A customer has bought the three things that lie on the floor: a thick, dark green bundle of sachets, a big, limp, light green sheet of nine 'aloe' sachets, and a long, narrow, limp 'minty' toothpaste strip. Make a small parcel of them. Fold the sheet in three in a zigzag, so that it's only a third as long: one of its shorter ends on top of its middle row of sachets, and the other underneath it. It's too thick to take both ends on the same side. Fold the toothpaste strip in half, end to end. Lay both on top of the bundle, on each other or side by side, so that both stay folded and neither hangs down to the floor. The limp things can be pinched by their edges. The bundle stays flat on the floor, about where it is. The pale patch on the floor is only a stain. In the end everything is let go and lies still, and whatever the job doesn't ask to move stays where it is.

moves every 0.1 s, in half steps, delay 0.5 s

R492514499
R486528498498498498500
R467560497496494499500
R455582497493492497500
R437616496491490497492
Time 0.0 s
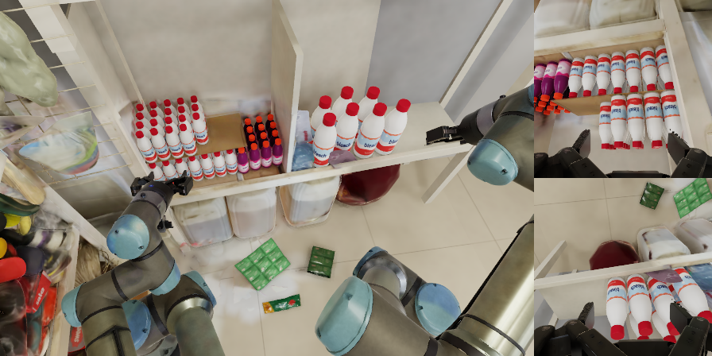C557 R613661384495589545400497494087 L429684374497552585400499497087

R429630497491488495492
R422642496491486495488
R422642496491486495495
R422642494489488496491
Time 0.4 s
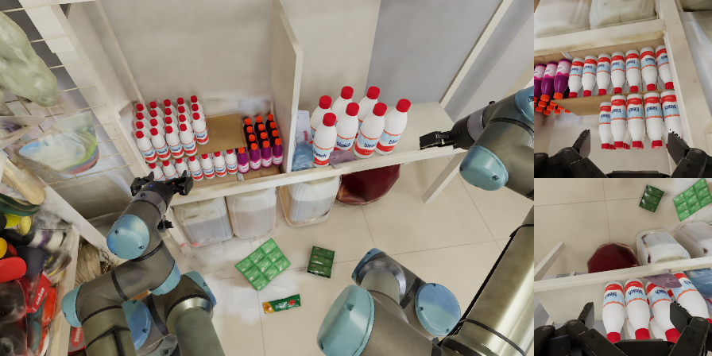C557 R609670384494590543400498491087 L429684374497552585400499497087

R422642494489488496500
R422642496489488496492
R422644496489486496500
R422644496489488496492
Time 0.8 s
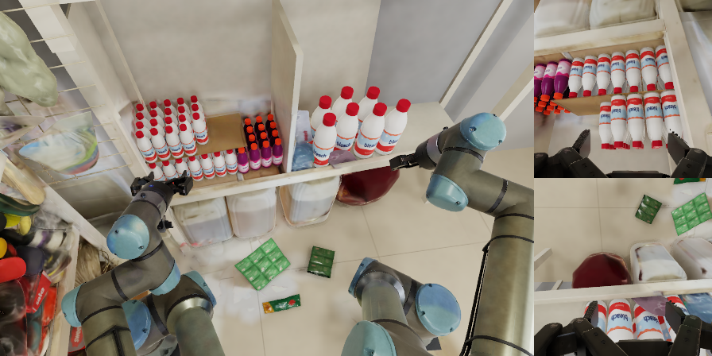C557 R597691383494592538401500484077 L429684374497552585400499497087

R422644494489488496495
R422644494489488496491
R422642494489486496500
R422644494489486496492
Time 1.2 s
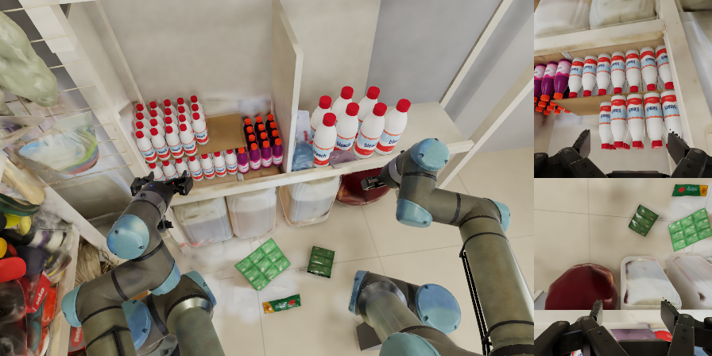C557 R583717383494595532403501476069 L429684374497552585400499497087

R422644494489488496500
R422644494489488496492
R422642494489488496495
R422642496491486495492
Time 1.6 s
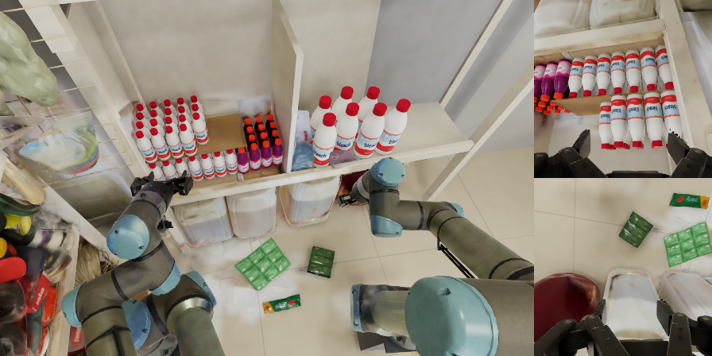C557 R569743382494597525405502468060 L429684374497552585400499497087

R422642496491488495500
R422644496491488495492
R422642496489488496495
R422644496489486496491
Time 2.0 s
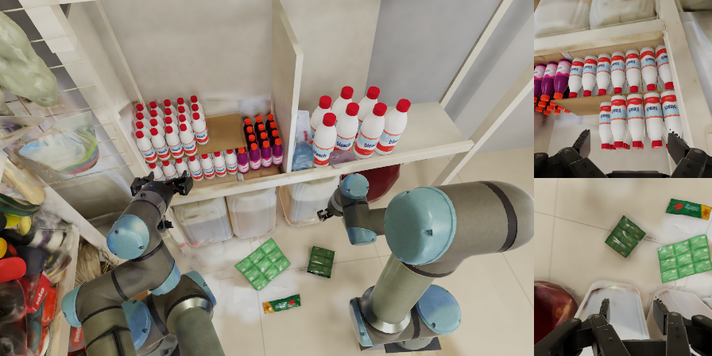C557 R553773381495598517409502460050 L429684374497552585400499497087

R422642496489486498495
R422644496491488497492
R422642496491488495500
R430628495491488495493
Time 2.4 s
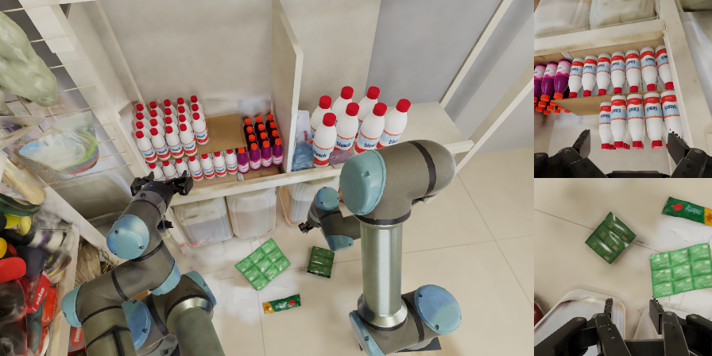C557 R540795380496599512412502453044 L429684374497552585400499497087

R441612495491490495500
R459578497494494499500
R471556497496496499500
R488524498
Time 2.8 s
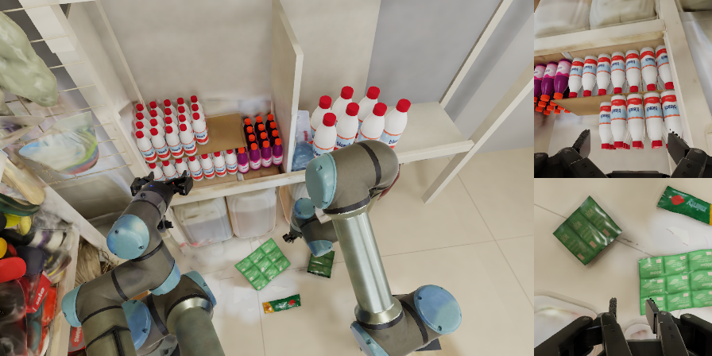C557 R526821380498600505416501446035 L429684374497552585400499497087

R494512499
hold
hold
hold
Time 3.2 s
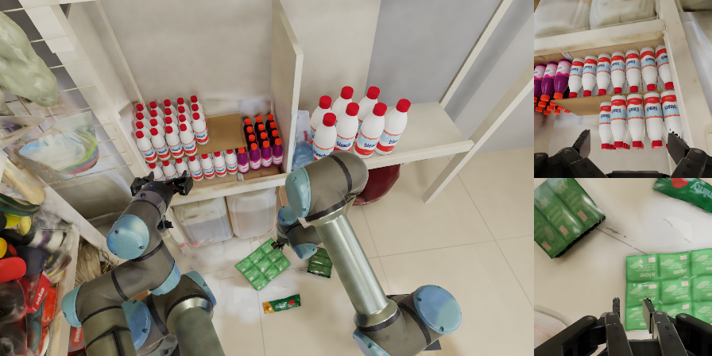C557 R516840379500600500419500441029 L429684374497552585400499497087

R498512502
R497526505
R494552511
R492568515
R491580518
R493580517
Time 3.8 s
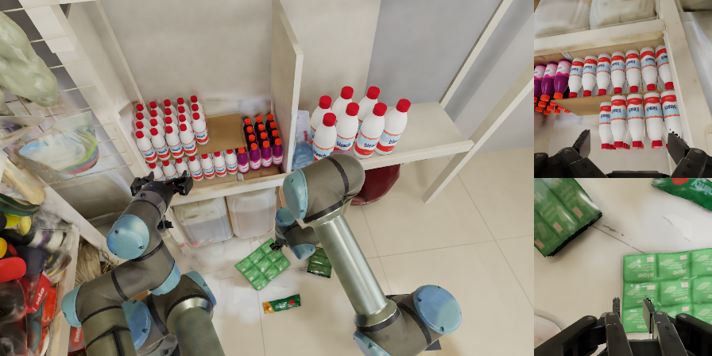C557 R515842379500600500419500441029 L429684374497552585400499497087

R494568513500498500500
R497554507
R498538502
R500534500
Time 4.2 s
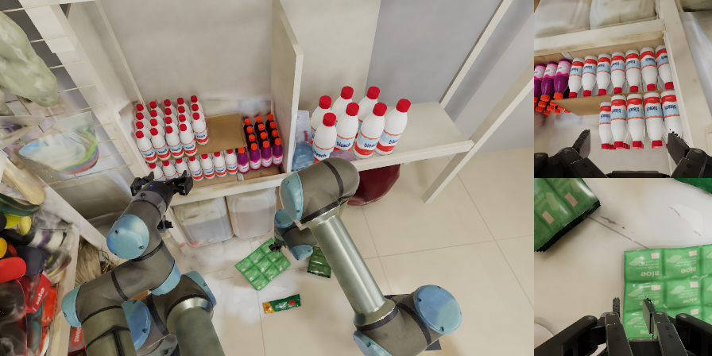C557 R514853381500600500419500441029 L429684374497552585400499497087

R500520500500500500470
R500508500500500500470
R500500500500500500471
R500500498500500500487
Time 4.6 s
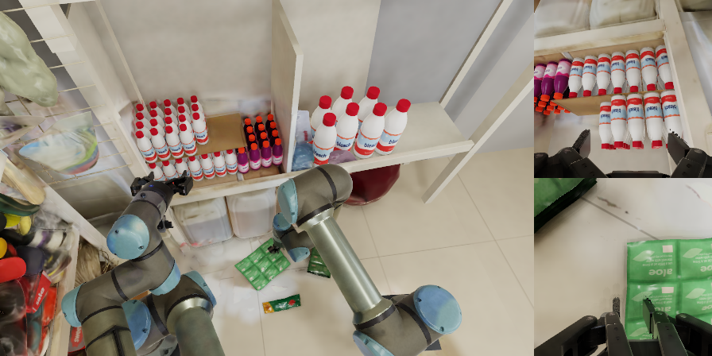C557 R513863383500600500420500440029 L429684374497552585400499497087

R500500498500500500491
R500500498500500500491
R500500498500500500491
R500500500
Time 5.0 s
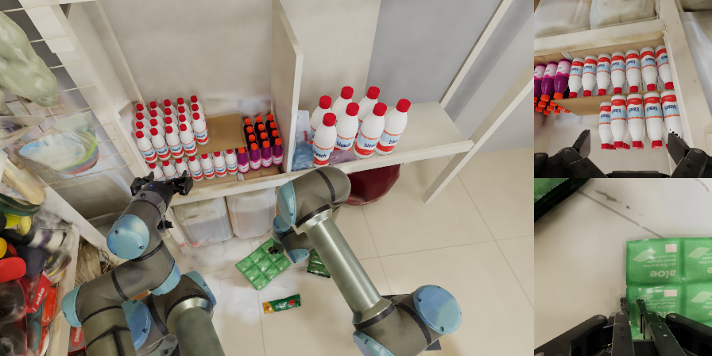C557 R513866383500600500420500440009 L429684374497552585400499497087

R500500500
R500486498
R498472498
R493436495
R487410496
R477388485
R468386479
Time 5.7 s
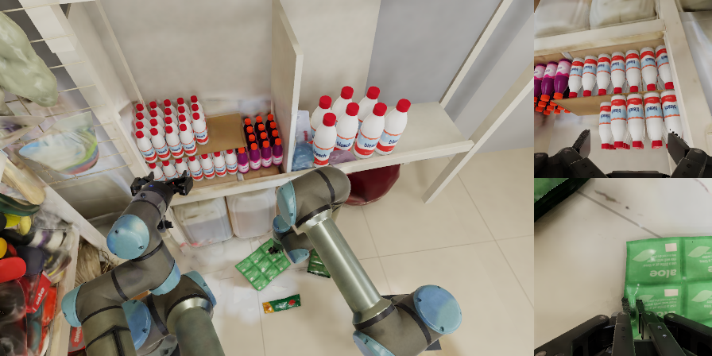C557 R513866383500600500420500440009 L429684374497552585400499497087

R456388467
R449392462
R438410453
R431426448
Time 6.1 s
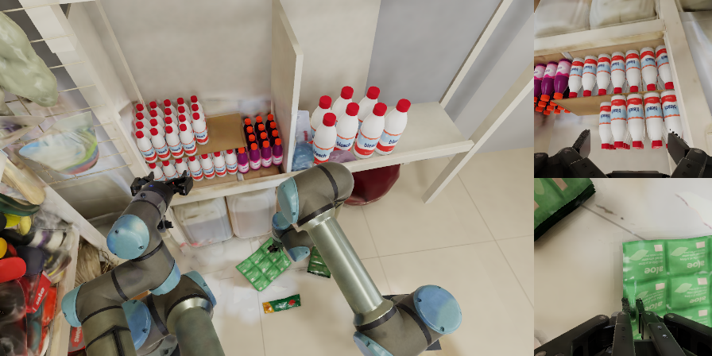C557 R511852381500600500420500440009 L429684374497552585400499497087

R424458443
R426474441
R431508446
R435526452
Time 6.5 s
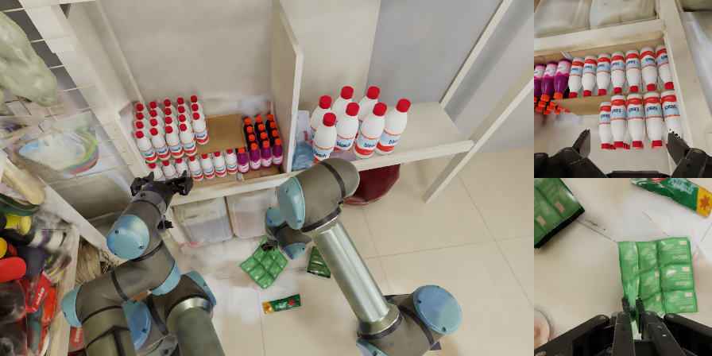C557 R503833374500600500420500440009 L429684374497552585400499497087

R450552464
R461562470
R479570485
R489570494
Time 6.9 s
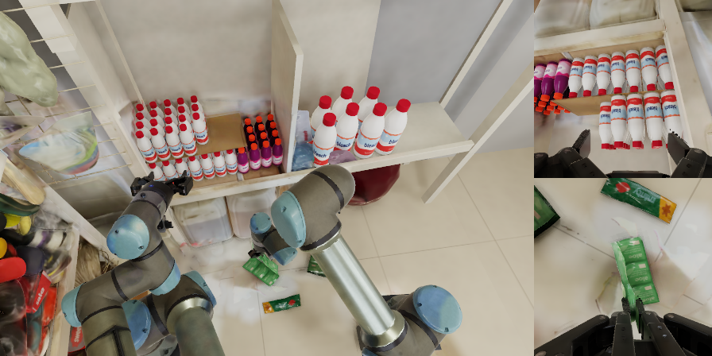C557 R489828363500600500420500440009 L429684374497552585400499497087

R512568510
R524564521
R533556529
R533550531
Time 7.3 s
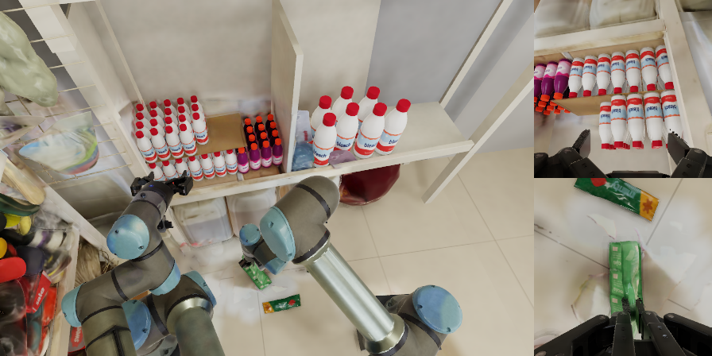C557 R482837358500600500420500440009 L429684374497552585400499497087

R528544526
R524542522
R517538516
R514534514
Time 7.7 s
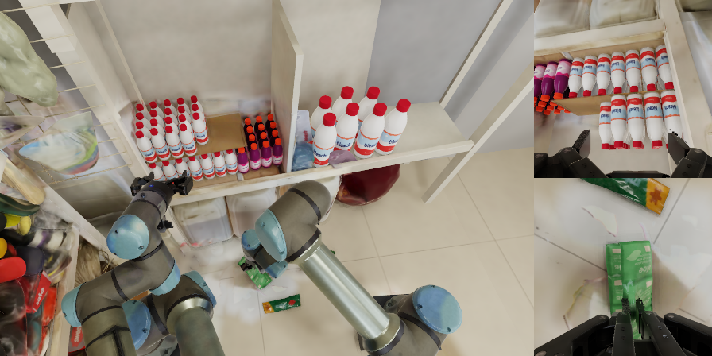C557 R484849359500600500420500440009 L429684374497552585400499497087

R507520507500500500517
R503508506500500500517
R498500500500498500540
R496500499500498500540
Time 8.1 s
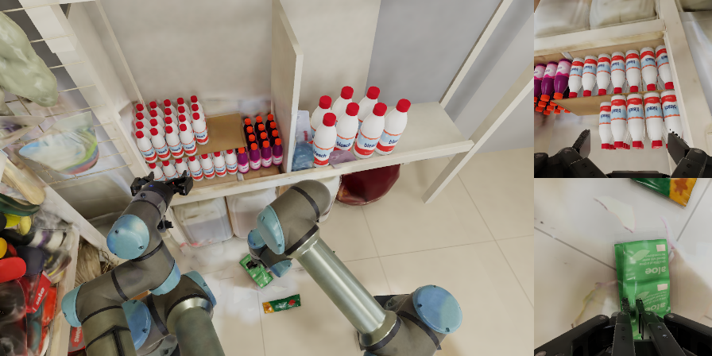C557 R489857364500600500420500440009 L429684374497552585400499497087

R489500492500494500540
R482500489500492500540
R479500485500490500538
R479498485500490500525
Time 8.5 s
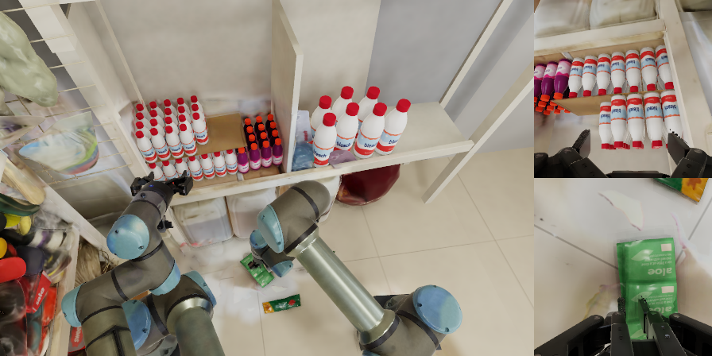C557 R491860365500600500420500440022 L429684374497552585400499497087

R484498486500490500512
R486498490500492500500
R491498497
R494498501
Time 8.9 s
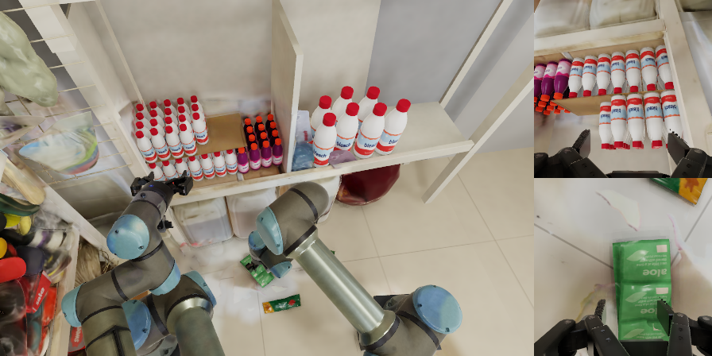C557 R488860363500600500423500436075 L429684374497552585400499497087

R496498503
R496498503
hold
hold
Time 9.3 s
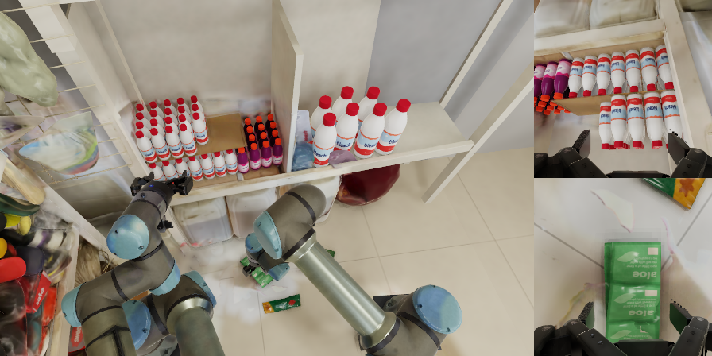C557 R486860361501600500426500433087 L429684374497552585400499497087

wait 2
R500512502
R500524502500504500500
R502538500
R504542497
R504542497
R504538497
R504524497500500500461
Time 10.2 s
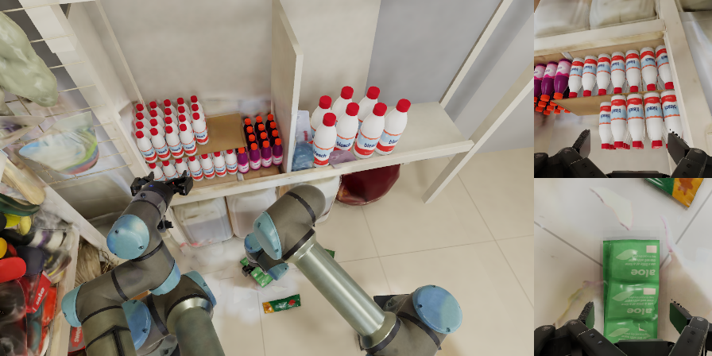C557 R485861361500600500426500433087 L429684374497552585400499497087

R504512497500500500461
R504504499500500500462
R504504497500500500476
R504504497500500500476
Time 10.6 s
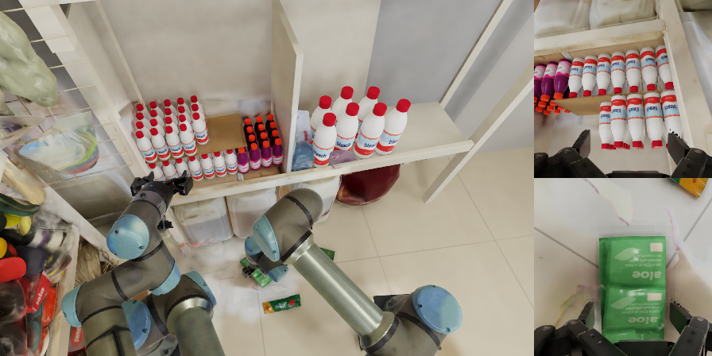C557 R485868361500600500425500434087 L429684374497552585400499497087

R504504497500500500476
R504504497
R504502497
R504502497
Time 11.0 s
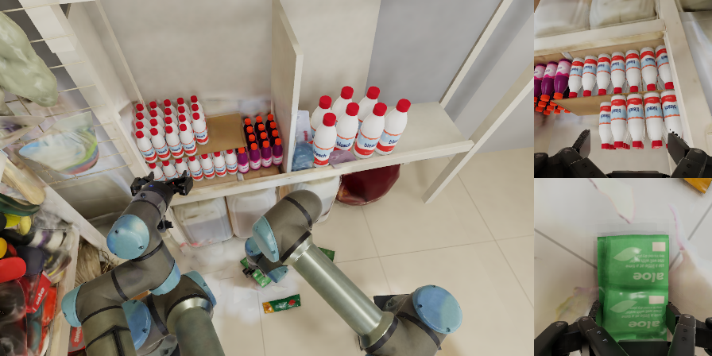C557 R485869361500600500425500434072 L429684374497552585400499497087

R504502497
R504502497
R504502497
R506488499
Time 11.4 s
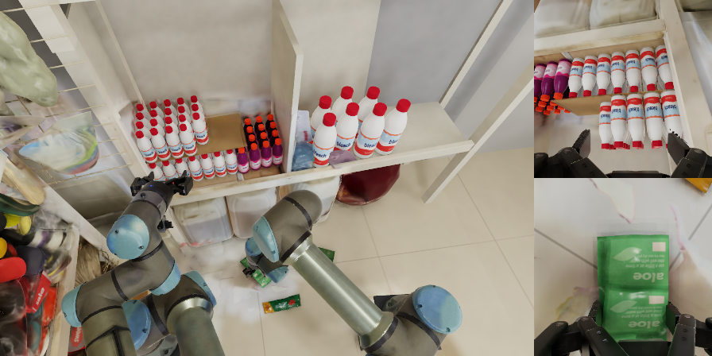C557 R485869361500600500425500434072 L429684374497552585400499497087

R510476498
R518444501
R521420507500502500490
R549416514500518500490
R572430521500534500490
R610454529500556500490
R627464536502568502490
R644474540502578500490
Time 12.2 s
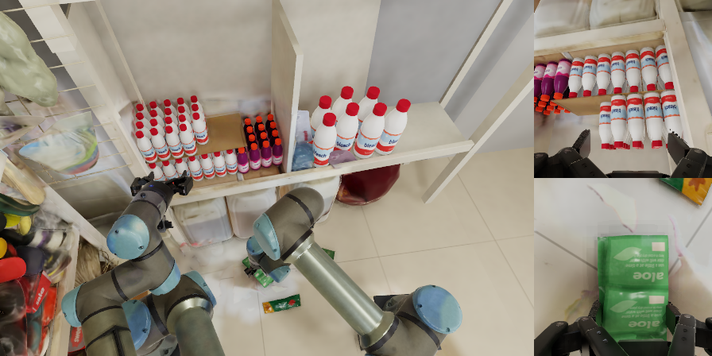C557 R488864361500600500425500434072 L429684374497552585400499497087

R644472540502578500490
R644472540500578500490
R642472538500578502490
R630482526500562502490
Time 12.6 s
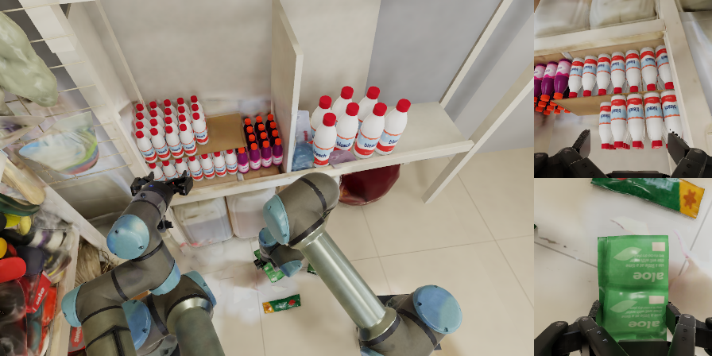C557 R506852365501600499409500459072 L429684374497552585400499497087

R618494513500544500490
R606510493500522500490
R604520479500510500490
R579534475
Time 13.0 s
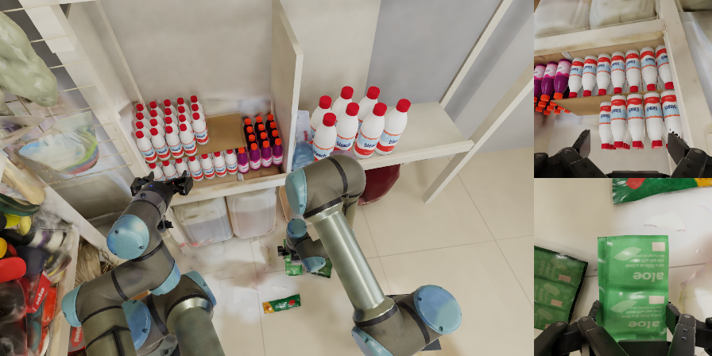C557 R530848371501600500400501501072 L429684374497552585400499497087

R556542481
R529548489
R517550495
R506544499
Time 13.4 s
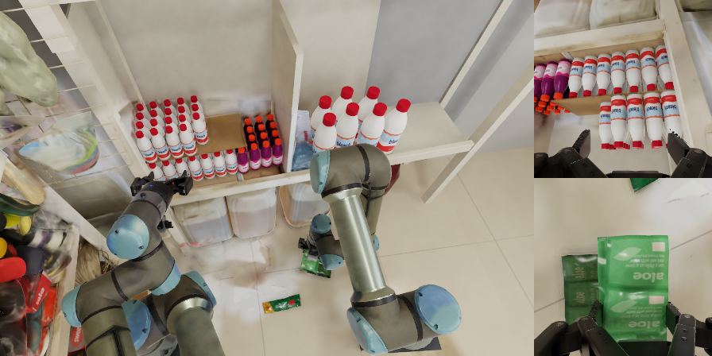C557 R551847373500600500404500527072 L429684374497552585400499497087

R502540500
R500520500
R500510502
hold
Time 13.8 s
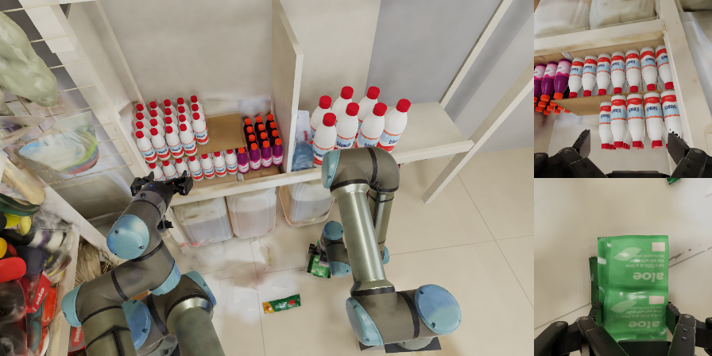C557 R561856370500600500404500527072 L429684374497552585400499497087

hold
hold
hold
R500500500500500500515
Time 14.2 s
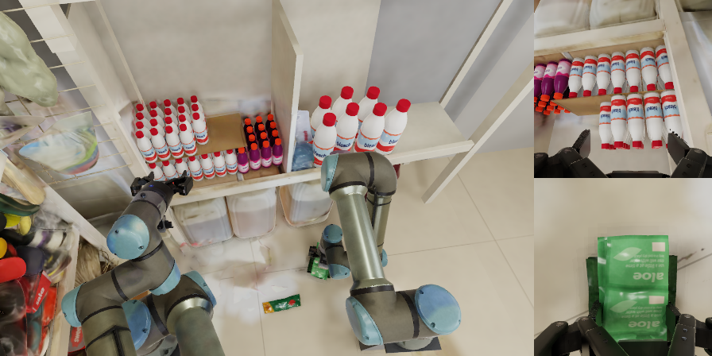C557 R561861369500600500404500527072 L429684374497552585400499497087

R500498500500500500515
R500484500500500500515
R500470500500500500509
R498442498
R495424497
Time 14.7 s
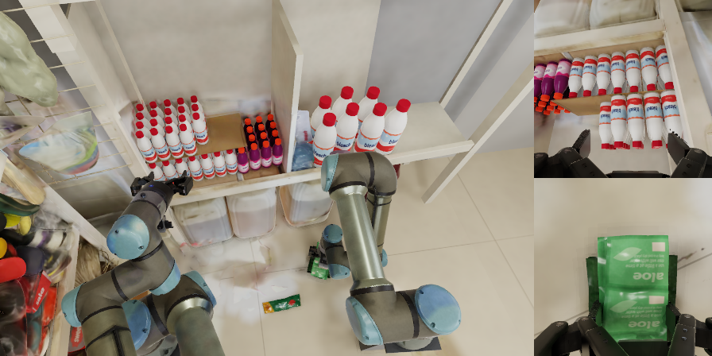C557 R561861369500600500404500527072 L429684374497552585400499497087

R474426476500492500494
R455444457500486500493
R423474423500476500482
R404490406500472500488
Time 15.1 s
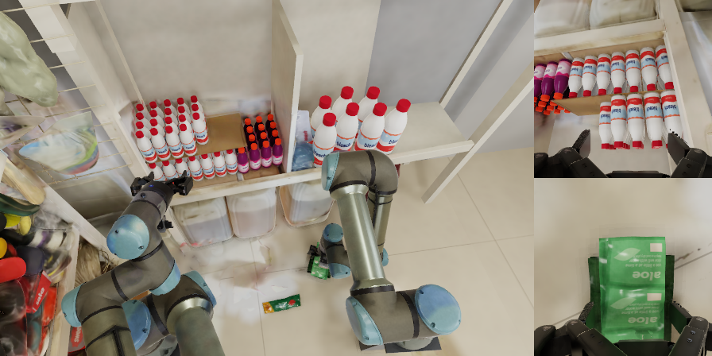C557 R561857369500600500404500527087 L429684374497552585400499497087

R389502392500466500476
R391502388500466500487
R391502388500466500476
R391502388500466500488
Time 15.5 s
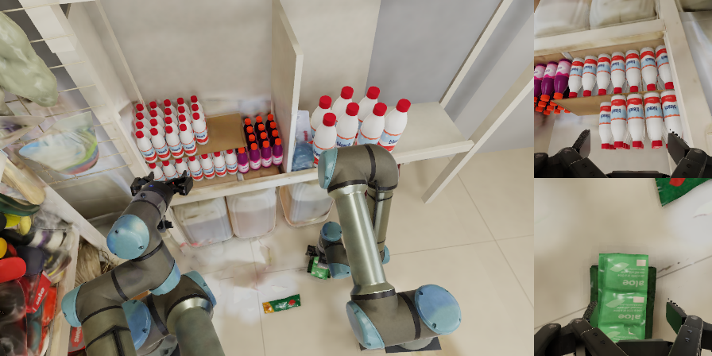C557 R556846364500600499402500522081 L429684374497552585400499497087

R390504394500466500478
R388504398500468500488
R392514418500476500485
R397524438500484500495
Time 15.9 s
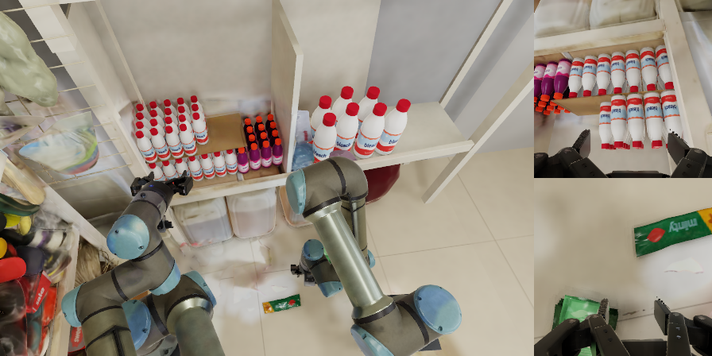C557 R537846345500600500400500501056 L429684374497552585400499497087

R405536463502492500500
R410542472
R434536482
R455526487
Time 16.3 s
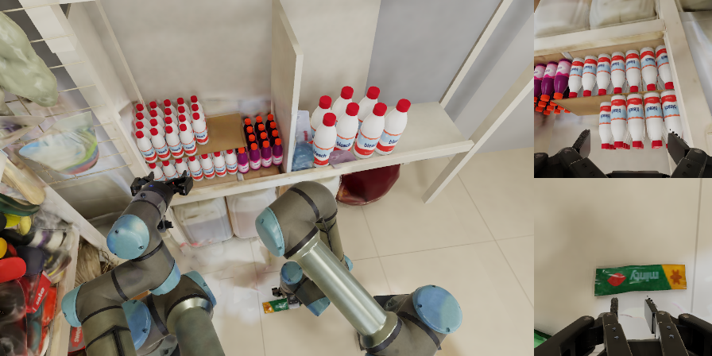C557 R517847326500600499402500481033 L429684374497552585400499497087

R483512493
R493506497
hold
hold
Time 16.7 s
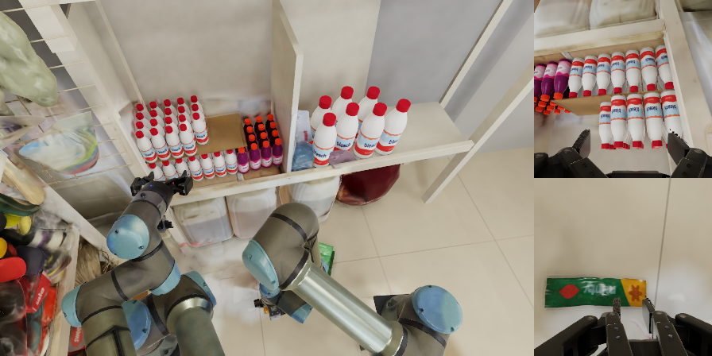C557 R498854318500600500403500476029 L429684374497552585400499497087

R502514500
R502528500
R502542500
R502546500
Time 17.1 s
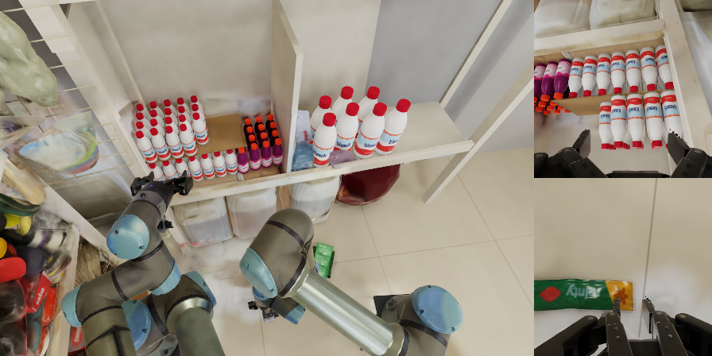C557 R495855318500600500403500476029 L429684374497552585400499497087

R500544500
R500538502
R498520502500500502471
R500508502500500502471
R500500500500500500472
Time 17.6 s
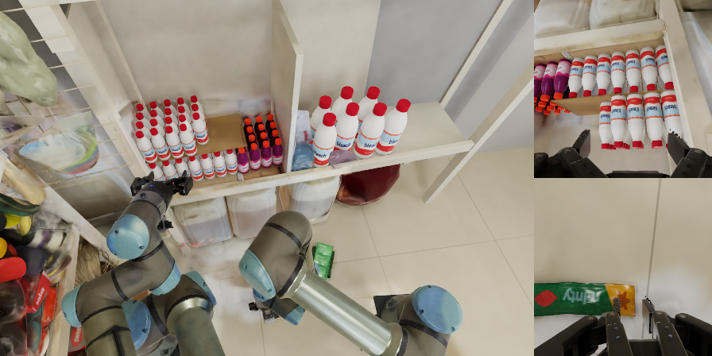C557 R496860317501600500403501476029 L429684374497552585400499497087

R502500498500500500488
R502500498500500500491
R498500500500500500491
R500500500498500500491
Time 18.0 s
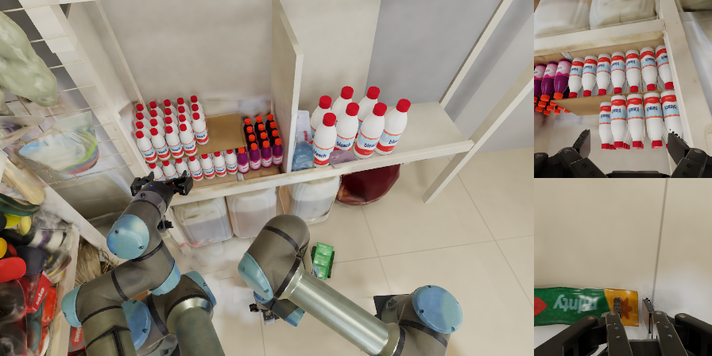C557 R496866318500600500403500476020 L429684374497552585400499497087

hold
hold
hold
R502484500
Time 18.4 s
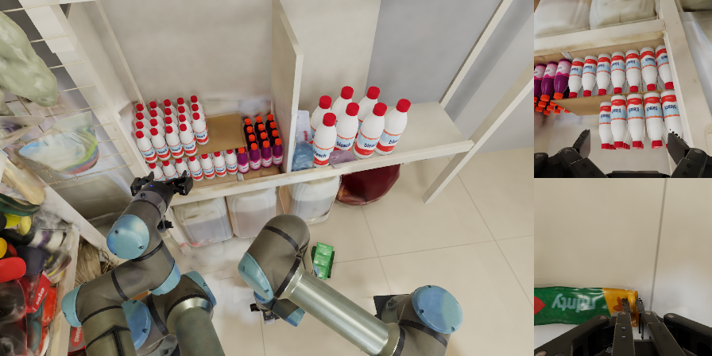C557 R496866318500600500403500476009 L429684374497552585400499497087

R504470501
R509432503
R511406508500498500491
R527382516500492500491
